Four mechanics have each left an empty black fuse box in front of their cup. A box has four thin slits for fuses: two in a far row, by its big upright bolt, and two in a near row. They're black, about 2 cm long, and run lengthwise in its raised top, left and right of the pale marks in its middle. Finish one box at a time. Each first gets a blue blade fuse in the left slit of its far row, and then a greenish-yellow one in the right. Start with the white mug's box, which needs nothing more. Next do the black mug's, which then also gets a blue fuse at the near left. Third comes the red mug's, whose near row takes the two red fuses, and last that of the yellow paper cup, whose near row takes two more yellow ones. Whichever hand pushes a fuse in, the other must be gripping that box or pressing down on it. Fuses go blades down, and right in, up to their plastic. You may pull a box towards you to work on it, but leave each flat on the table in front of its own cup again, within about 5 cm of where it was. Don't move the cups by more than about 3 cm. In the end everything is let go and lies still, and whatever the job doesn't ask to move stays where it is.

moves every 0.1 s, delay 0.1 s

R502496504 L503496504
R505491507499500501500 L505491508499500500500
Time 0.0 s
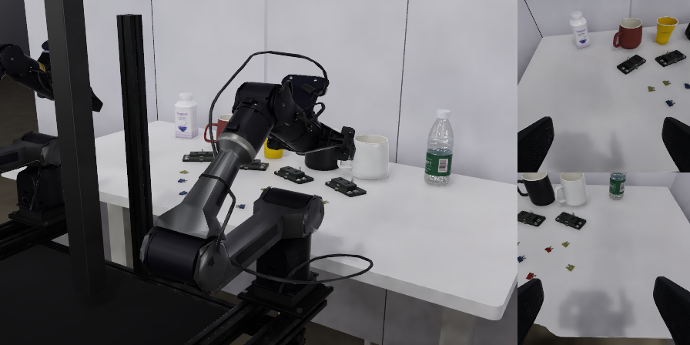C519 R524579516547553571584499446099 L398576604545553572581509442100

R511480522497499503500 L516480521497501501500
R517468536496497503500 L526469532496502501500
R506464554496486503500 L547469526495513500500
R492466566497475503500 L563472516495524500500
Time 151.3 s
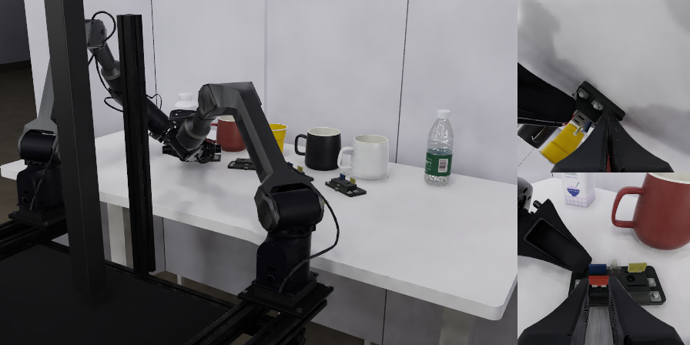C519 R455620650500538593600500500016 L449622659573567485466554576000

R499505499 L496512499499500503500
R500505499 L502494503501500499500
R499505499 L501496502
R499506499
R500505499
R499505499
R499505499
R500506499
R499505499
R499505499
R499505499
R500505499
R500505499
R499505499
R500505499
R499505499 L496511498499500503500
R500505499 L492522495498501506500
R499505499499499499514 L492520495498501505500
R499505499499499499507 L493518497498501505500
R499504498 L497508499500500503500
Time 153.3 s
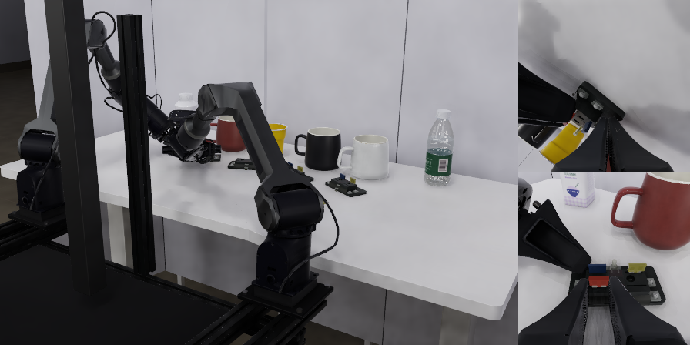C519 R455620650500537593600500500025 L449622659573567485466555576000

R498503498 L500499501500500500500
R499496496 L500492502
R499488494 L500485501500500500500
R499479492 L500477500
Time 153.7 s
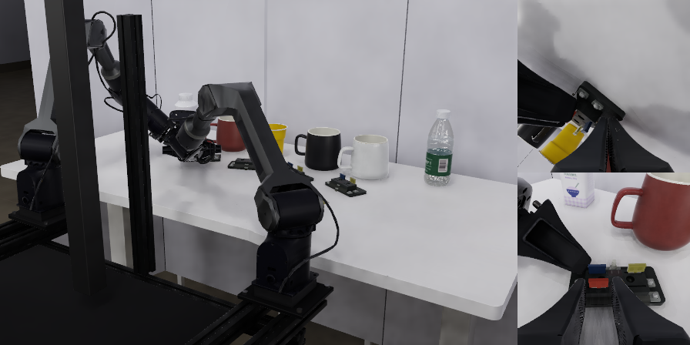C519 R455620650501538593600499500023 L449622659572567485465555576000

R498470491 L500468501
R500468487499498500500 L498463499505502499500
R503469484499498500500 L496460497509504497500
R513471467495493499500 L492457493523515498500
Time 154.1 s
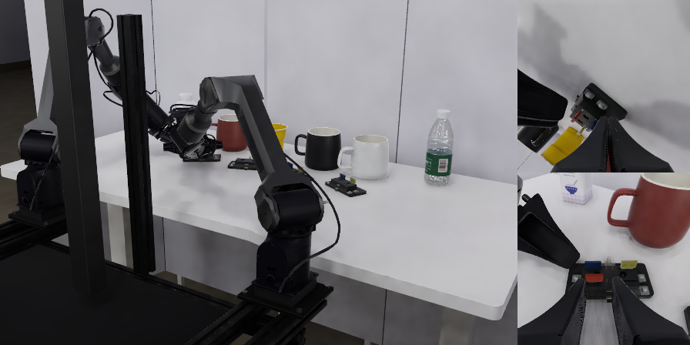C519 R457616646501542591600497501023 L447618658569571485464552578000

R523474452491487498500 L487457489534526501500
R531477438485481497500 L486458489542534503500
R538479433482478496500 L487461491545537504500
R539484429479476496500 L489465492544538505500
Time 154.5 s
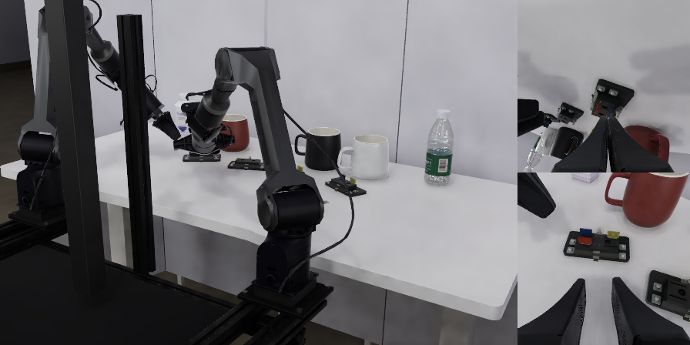C519 R466613627487558581598496518023 L441610654562578492491517598000

R538488426478474496500 L491466492544539506500
R538493425477473496500 L492467492543541508500
R537496423477473496500 L492467493542541508500
R537500424474476489500 L492468493541542509500
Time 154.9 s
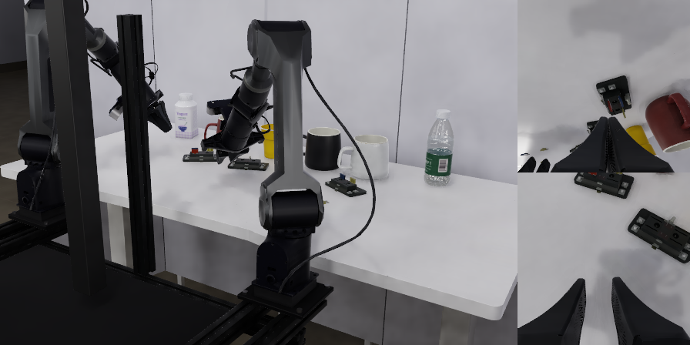C519 R480612603470578556589502545023 L436604650553585502536476590000

R537502424471479483500 L492469493541542510500
R541504424469483473504 L492469493541543511500
R546505423469486467500 L492469493540543512500
R543502436476491471500 L492470492539543513500
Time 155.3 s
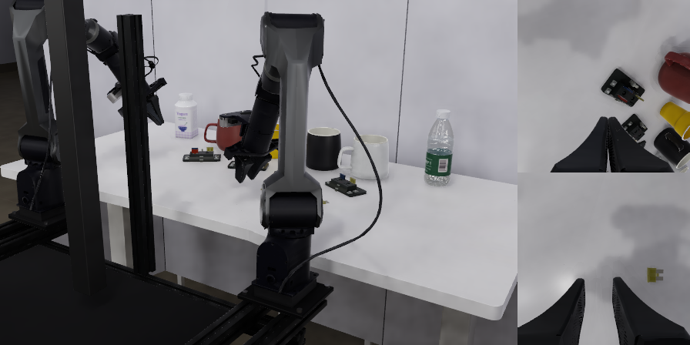C519 R492616577483597517577503563026 L432598647545588514575454547000

R536500447483495477500 L492470492538543514500
R523499463491499487500 L491471492538543515500
R515499474495501493500 L491471492538543516500
R507500486 L489471491537542517500
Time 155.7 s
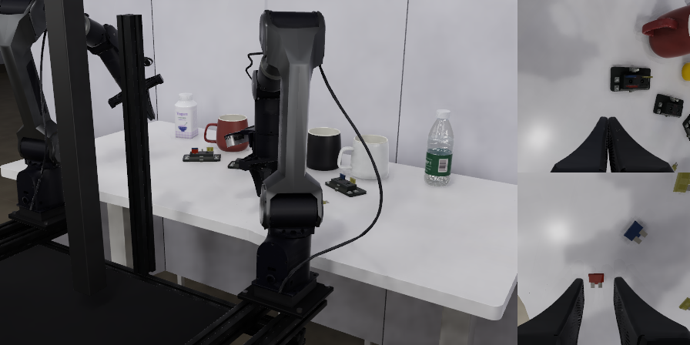C519 R501618563502600500575499566026 L428594643539588527592463488000

R503503494501500501500 L489472490537542518500
R502504498 L489475490532536516500
R501504500 L489478490528531514500
L491482491520520509500
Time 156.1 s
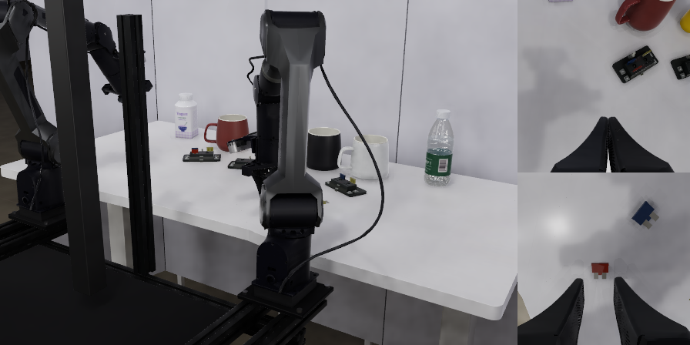C519 R503620561502600499575499566026 L423591640536585539581493442000

L492485492514512505500
R499498500 L497490496507505500500
R499498500 L501493499504503498500
R499498500 L503494501503502497500
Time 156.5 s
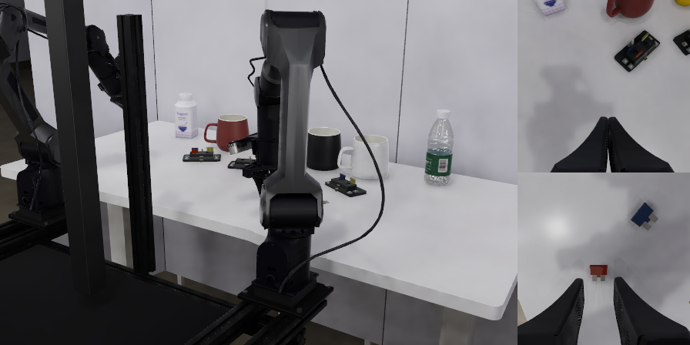C519 R503620561502600500575499566026 L420592637535584542574503432000

R499498500 L504494502502500496500
R499498500 L504492503502499496500
R499498500 L505490503502499496500
R499498501 L504488503502499496500
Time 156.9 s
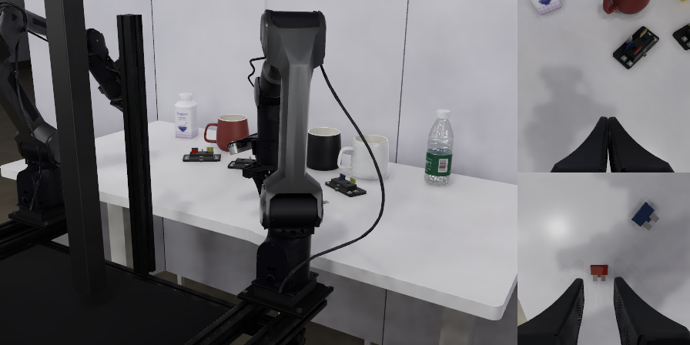C519 R503620561502600500575499566026 L420593637535584542573504431000

R499497501 L504488502502499496500
R499497501 L504488502501499496500
R499497501 L504488502501498496500
R499497501 L504488502502498496500
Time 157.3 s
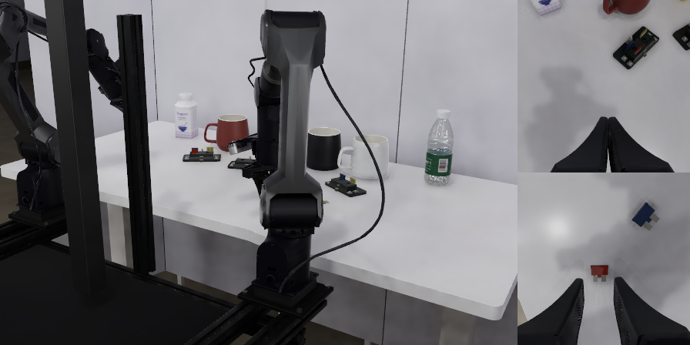C519 R503620561502600500575499566026 L420593637535584542573504431000

R499497501 L504488502502498496500
R500498501 L504488502502499496500
R500498500 L504487502502499496500
R500498500 L504487502502499496500
R500498500 L504487502502499496500
R500498501 L504487502502499496500
L504487502502499496500
L504487502502499496500
L504487502501498496500
L504488502502499496500
L504488502502499497500
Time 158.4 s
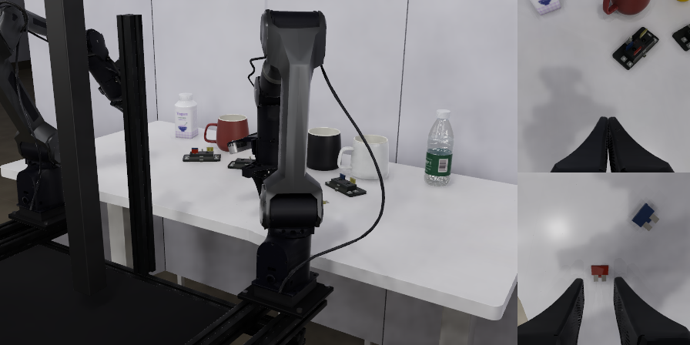C519 R502620561501600500575499566026 L421594637536584542573503432000

L504488502502499497500
L503488502502499497500
L503488503502499497500
R500506501499501501500 L503488502502499497500
R499512502 L503488502502499497500
R499515501 L503488502502499497500
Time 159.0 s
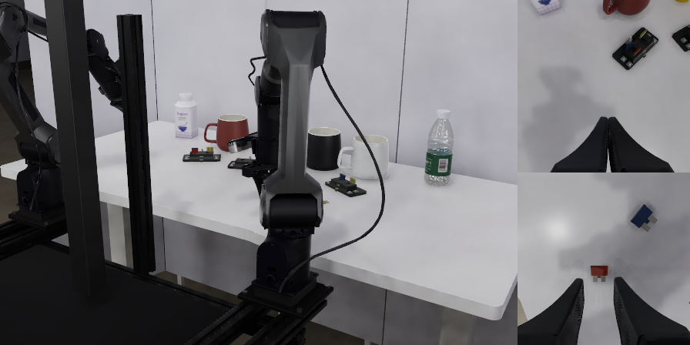C519 R502620562501600501575499566026 L421594637536584542573503432000

R500518499 L503488502502499497500
R500517496497500500500 L503488502502499497500
R501516495496500500500 L503488502502499497500
R501510496497500500500 L503490502502499497500
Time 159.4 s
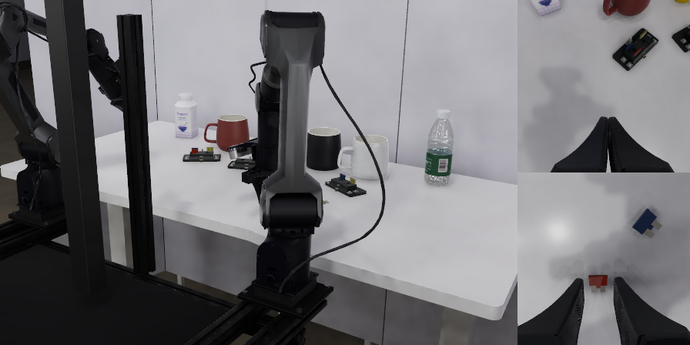C519 R502624562500600501575499566026 L421592637536583543573503432000

R500506499 L502493501
R500504499 L501496500
R500504499 L501497500
R500504499 L501497500
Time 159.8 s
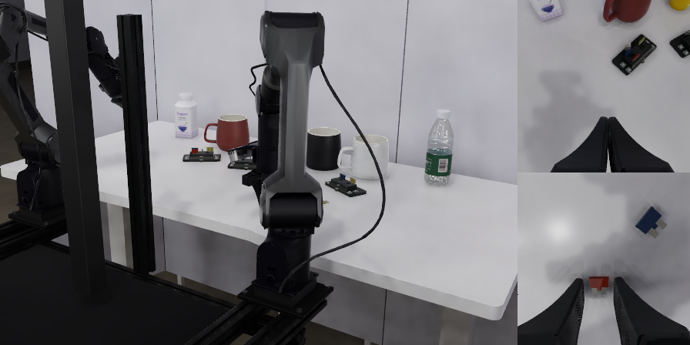C519 R502624562500600500575500566026 L421591637537582543574502432000

R500504499 L500497500
R500504499 L500497500
R500503499 L501498500
L501498500
L500498500
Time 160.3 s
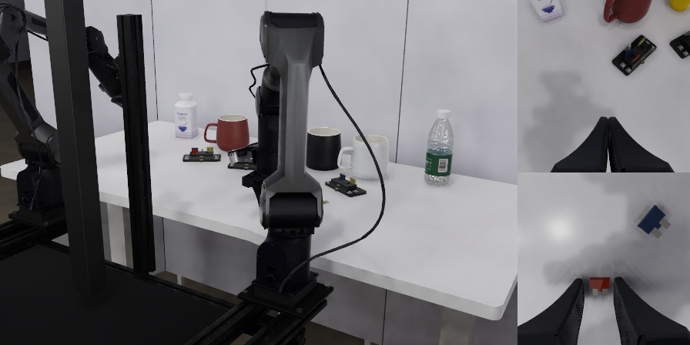C519 R502625562500600499575501566026 L421591638537582543574502432000

L500498500
L501498500
L500498500
L500498500
L500498500
R500502499500500500493 L500498500
R500503498499500500493 L500498500
R501502499499500500476
R501502499500500500479
R501500500500499499484
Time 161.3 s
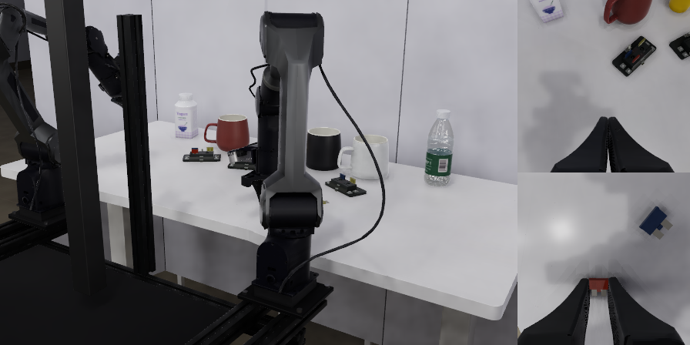C519 R502625562499600499576501565016 L421591638538582544574502433000

R502500500500499499484
R501491500500499499484
R501481501
R501478501503495500490
R501479500504491500490
R501481501505477499490
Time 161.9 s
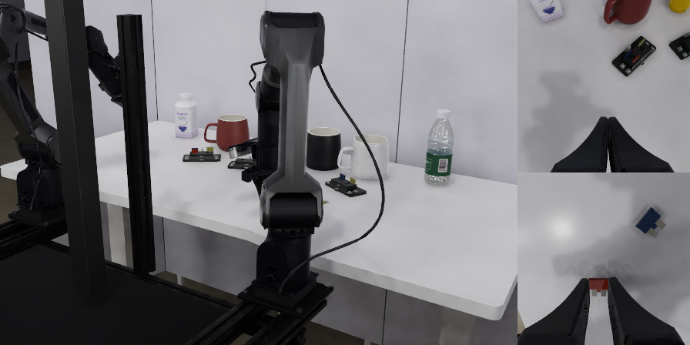C519 R502622562499600499573501568016 L421591637538582544574502433000

R501484500505465498490
R501486500504457497490
R501487500504454497490
R501490500502453496490
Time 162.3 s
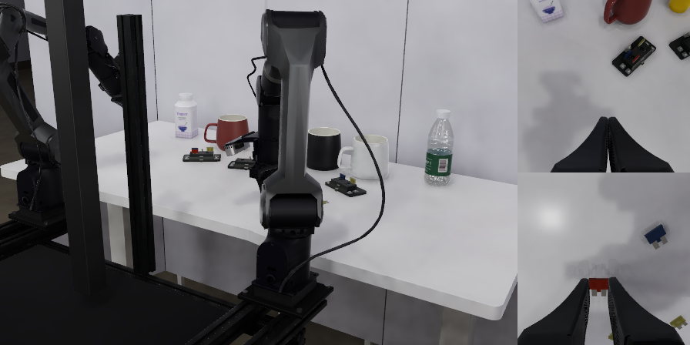C519 R502619562500600502541499591016 L421591637538582544574502433000

R500491500502452496490
R500494500501458497490
R500496500500464497490
R500498500499476498490
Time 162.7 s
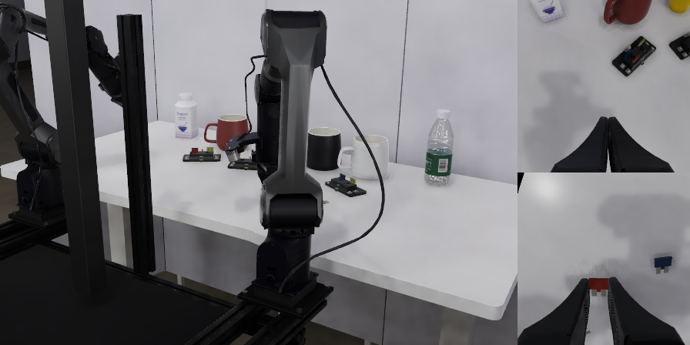C519 R501618562501600502495498600016 L421591637538582544574502433000

R500501500498484498490
R501505499498491499490
R501508500499495500490
R501508500500497500490
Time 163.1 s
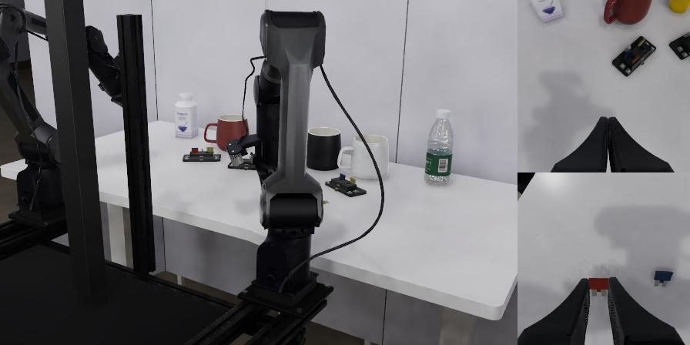C519 R501620562501600499482501598016 L421591637538582544574502433000

R500508500501498501490
R501509499
R501510498
R500510498
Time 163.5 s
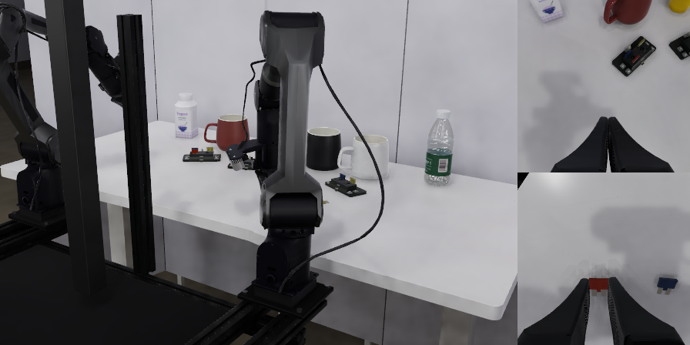C519 R501623562501600499480501598016 L421591637538582544574502433000

R500509498
R500504498
R501499498
R501498498
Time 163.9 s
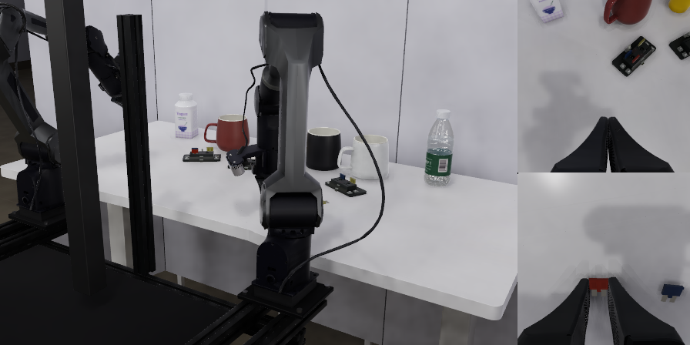C519 R501625562500600500480501598016 L421591637538582544574502433000

R500498498
R500498499
hold
hold
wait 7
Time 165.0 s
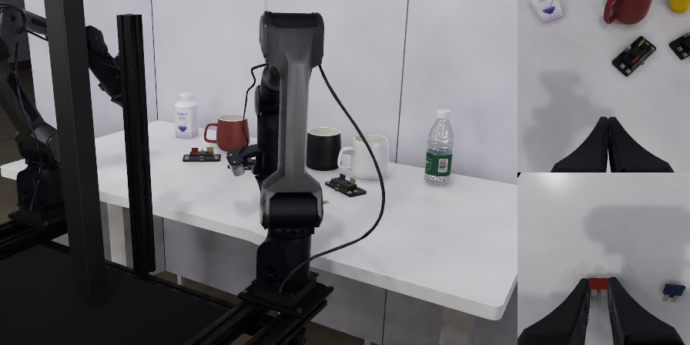C519 R501625562500600500480500598016 L421591637538582544574502433000

hold
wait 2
R500500500500500500514 L504494503501501499500
R500500500500500500512 L508487506502501498500
R500499500500500500509 L522493517494494495500
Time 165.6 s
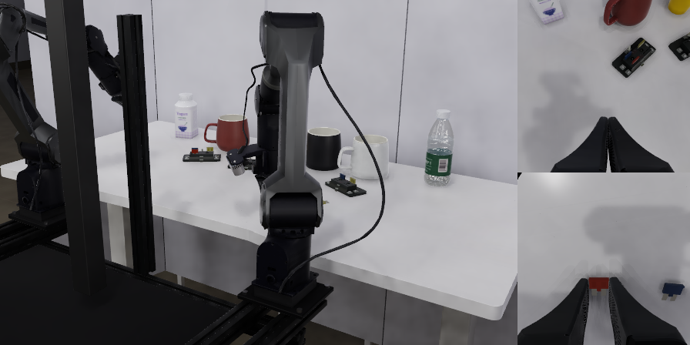C519 R501625562500600500480500598027 L422589638539581545574502433000

R500498500 L535503526485487492500
R500489500 L541522530477479492500
R500481501 L540539528472475494500
R499475500503500499500 L538548526471474496500
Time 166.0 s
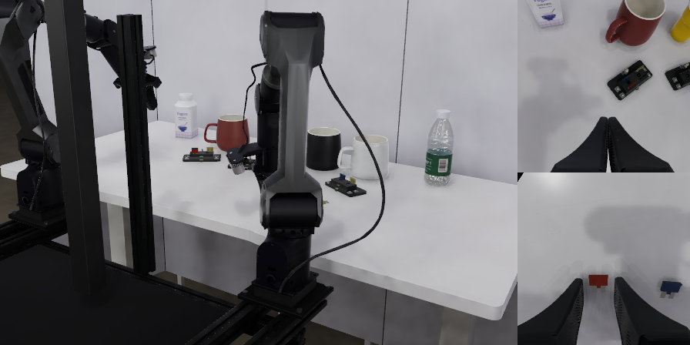C519 R501622562500600501480499598027 L434592648538585536585484450000

R499472501506500498500 L537553525473474498500
R498476500507502487500 L532549521478479500500
R498480499506503476500 L528542517483484500500
R500491499504504471500 L520530511490492501500
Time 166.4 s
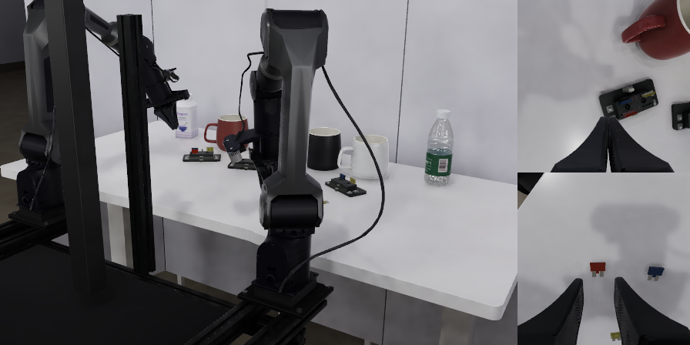C519 R500615561510599506480496598027 L444607657531592522594473479000

R502499501504503472500 L515520506494497501500
R502506502501502479500 L509517501496500500500
R501510502499501484500 L506517499497501499500
R503511503499500491500 L504516497497501499500
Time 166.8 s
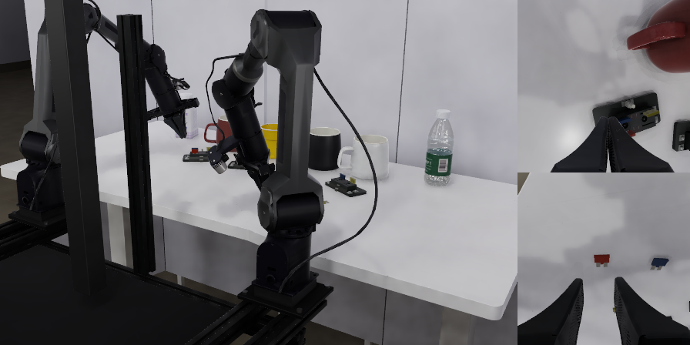C519 R500616560534594508481499598027 L447612659531593518594472483000

R504511505500500495500 L502516499498501499500
R504511506 L500513498
R503512505 L499511498
R503509503 L498509498
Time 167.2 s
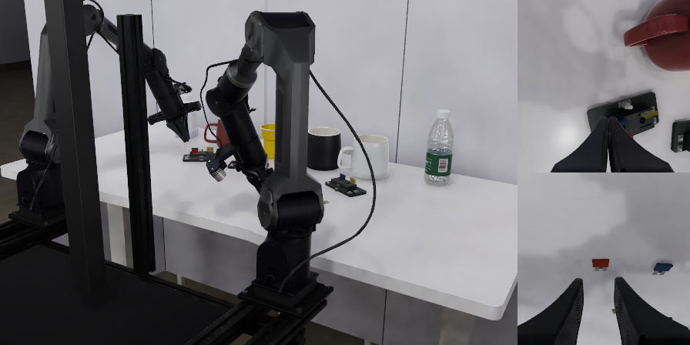C519 R500618562537593508480499598027 L449614659533593517594470482000

R503506502 L498509498
R503504502 L498509498
R502504501 L498509498
R502504501 L498508498
R502504501 L498509498
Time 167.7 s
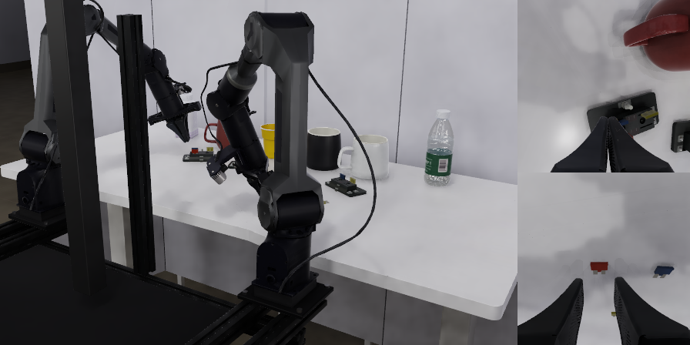C519 R501619562537593508480499598027 L449614659533593517594470483000

R502504501 L498507498
R502504501 L498505499
R502503501 L499505499
L499505499
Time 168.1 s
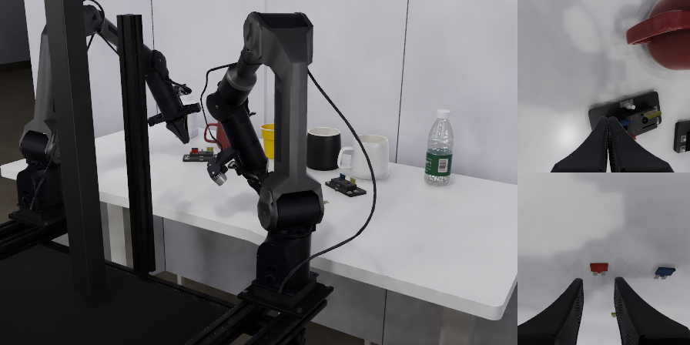C519 R501620562538592508480500598027 L449615659533593516594470482000

L499505499
L499505499
L499505499
L499504499
L499502499
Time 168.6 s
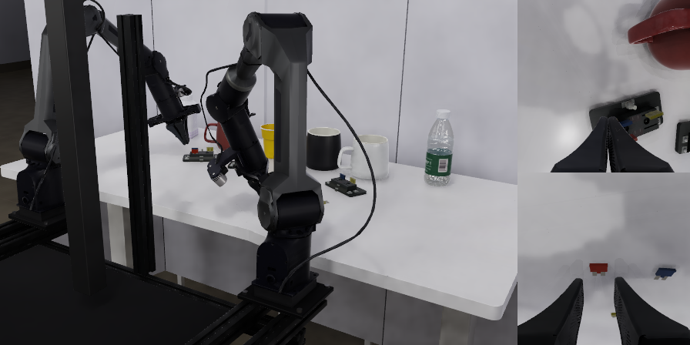C519 R501620562538592508480500598027 L448616659532593516594470483000

hold
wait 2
R500504500
R501508500
R501510500
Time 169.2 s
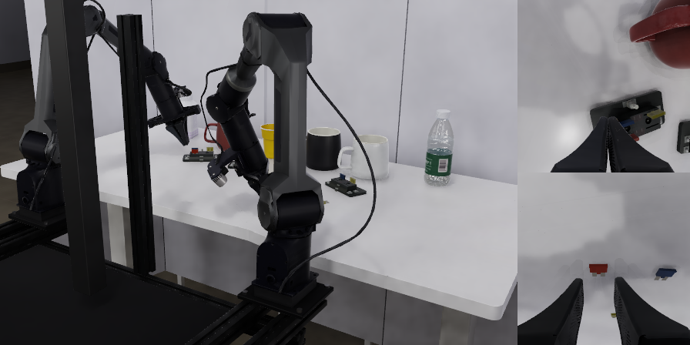C519 R501621562538592508480500598027 L448616658532593516594470483000

R500510500
R500509498499501501500
R499509497
R500504498
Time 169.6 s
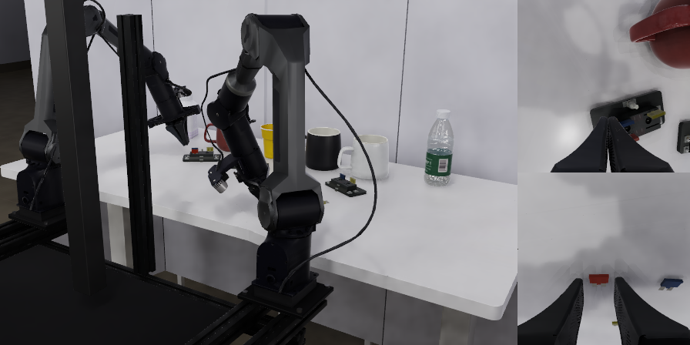C519 R502624562538592507481500598027 L448616658532593516594470483000

R499500500
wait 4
R500501499500500500492 L501507502
R500501498499500500492 L502514504
R500501499499500500476 L502519503499500501500
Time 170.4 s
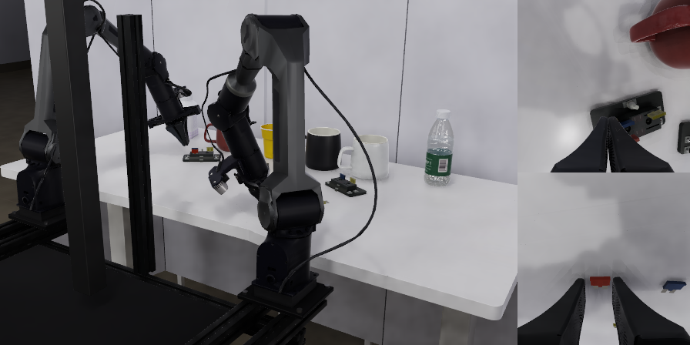C519 R502624562538592507481500598020 L449617659532593516594470482000

R500500499500500500479 L501520501498500501500
R500500500500500500484 L500516500
R500500500500500500484 L500512500
R499490500500500500484 L499510499498500501500
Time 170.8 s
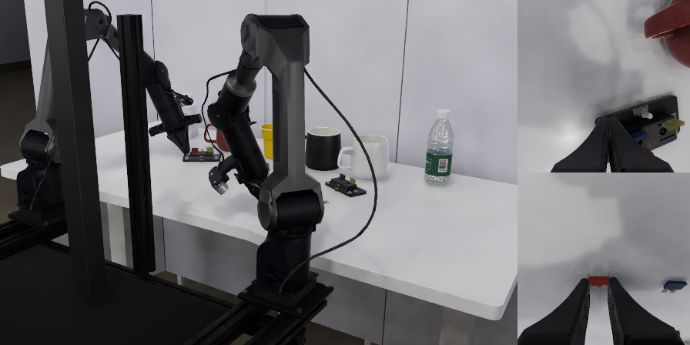C519 R502624562538592507481500598016 L449623659531594514594471483000

R500481501 L498509497497500502500
R503477497502500501490 L496513494496501503500
R505476493504501503490 L494517491495501504500
R507472489510510515490 L493521489494501505500
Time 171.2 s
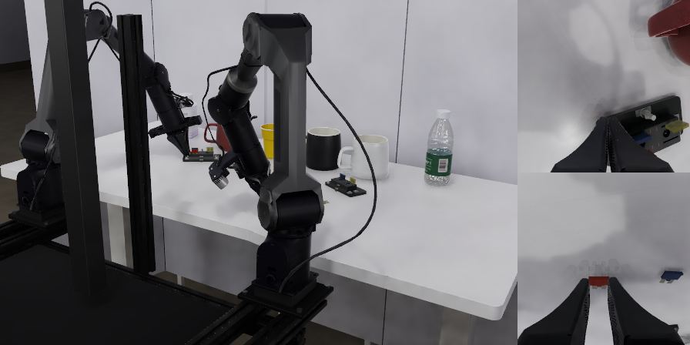C519 R502619561537592509482498598016 L449623659532594514594471483000

R509470486514519525490 L491524487493501505500
R504472493518526535490 L492523488493501505500
R497476503520529539490 L492523488493501505500
R490479514523529540490 L497511495497500502500
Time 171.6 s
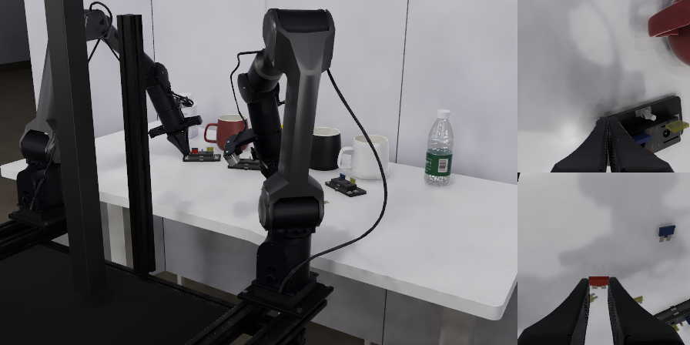C519 R506611558510598517513482597016 L449623659532594514594471483000

R487480521525530539490 L501498502500500500500
R485482528526529535490
R485482532527529532490
R481482545525531527490 L500502500
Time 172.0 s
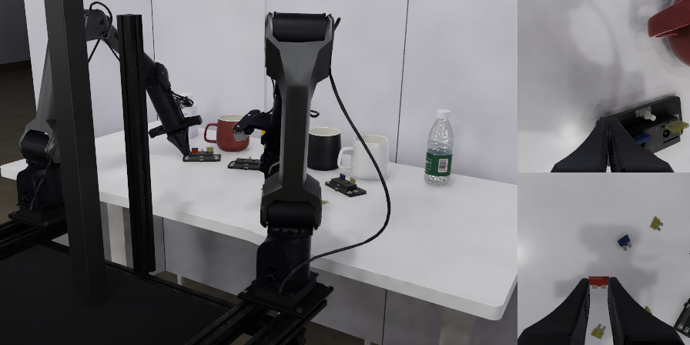C519 R501608564481588543554473580016 L449623659532594514594471483000

R478482556523534523490 L500502500
R473485568519535520490 L500502500
R470491572515535519490 L500502499
R468492577515532518490 L500502499
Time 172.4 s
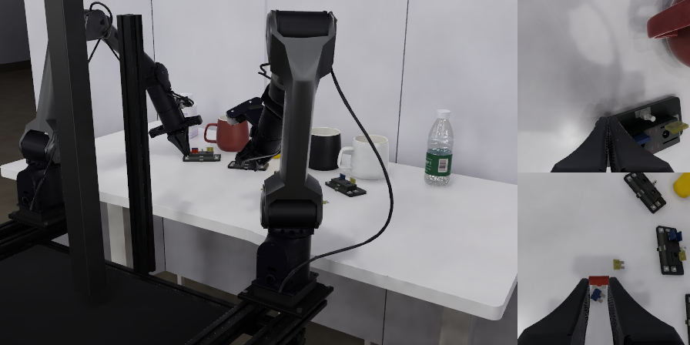C519 R493605584483572567584475548016 L449623659532594514594471482000

R468492578515530518490 L499502499
R466494577515526515490 L500502499
R465495576515524513490 L500502499
R465497575513521511490 L500502499
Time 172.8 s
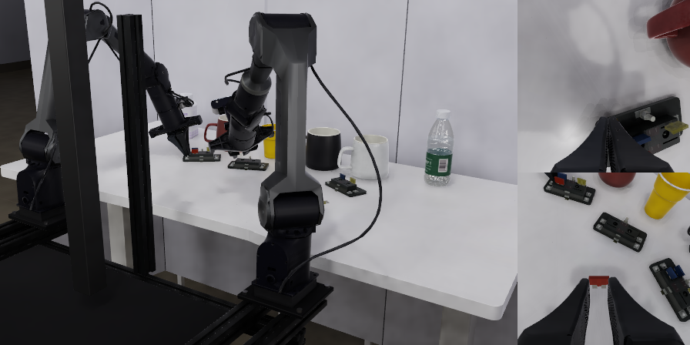C519 R482607609495560580597485517016 L449623659532594514594471482000

R466499574512520509490 L499502499
R466500571511516508490 L500502499
R465501568511512507490 L500502499
R470500557511507506490
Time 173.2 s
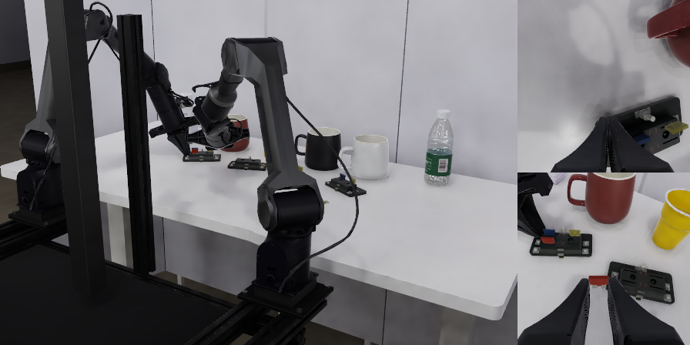C519 R471610634506551586600494496016 L449623659532594514594471482000

R474499547510504504490 L499502499
R481496531508502502490 L499502499
R486493520506501502490
R491494513505498501490 L499504498
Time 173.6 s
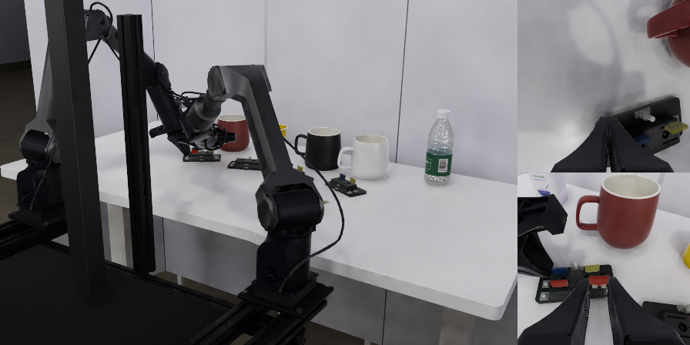C519 R465613647508545589600499492016 L449623659532594514594471482000

R495496510506496501490 L498506497498500501500
R496498508506494501490 L498505497
R496500507505494501490 L498505497
R498500504503495500490 L498505497
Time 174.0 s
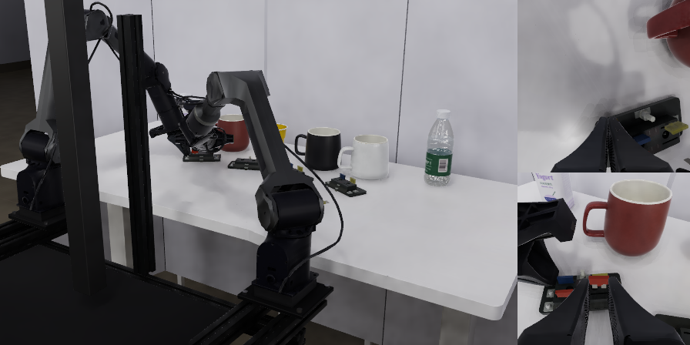C519 R464614649504540592600500496016 L449623659532594514594471482000

R497499501501497500490 L498505497
R497497500 L498505497
R496496499 L498505498
R496495499 L498504498
